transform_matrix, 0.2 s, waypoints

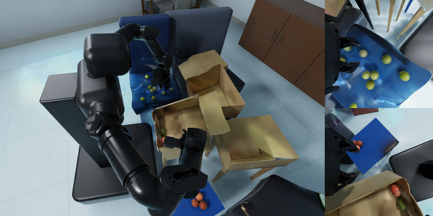R 324 -300 234, -3 -7 -100, 49 87 -8, 62. L 397 388 66, 0 0 -100, -53 85 0, 52. Camera 110 -566 1126, 17 57 -80, 96 -28 0
right matrix: -0.869 0.494 -0.025 0.324 0.494 0.866 -0.072 -0.300 -0.014 -0.075 -0.997 0.234; gripper: 0.062
left matrix: -0.850 -0.527 -0.003 0.397 -0.527 0.850 0.004 0.388 0.001 0.005 -1.000 0.066; gripper: 0.052

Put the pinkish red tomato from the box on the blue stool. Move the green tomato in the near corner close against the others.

right matrix: -0.927 0.374 -0.029 0.310 0.375 0.923 -0.091 -0.233 -0.008 -0.095 -0.995 0.250
left matrix: -0.849 -0.528 0.001 0.399 -0.528 0.849 0.003 0.386 -0.002 0.003 -1.000 0.066; gripper: 0.054
